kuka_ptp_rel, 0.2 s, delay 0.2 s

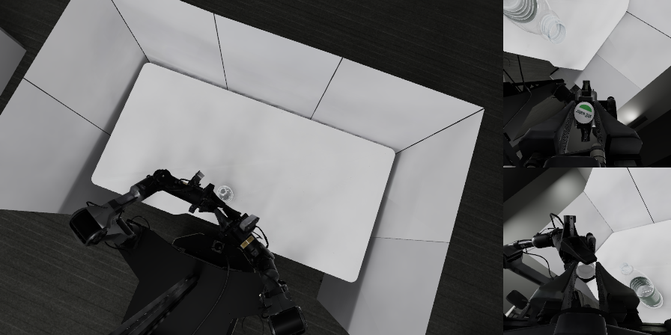R joints 43 80 -20 -26 -55 57, 210 -13 265, 45 89 -2, 65 -34 -68, 30. L joints -28 84 -50 -80 59 -14, 217 -1 263, -4 -93 -37, 61 -32 72, 30. Camera 193 -133 1446, 16 7 -98, 37 -93 0

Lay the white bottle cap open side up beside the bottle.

R: GRIP(20.4)
L: GRIP(50.3)
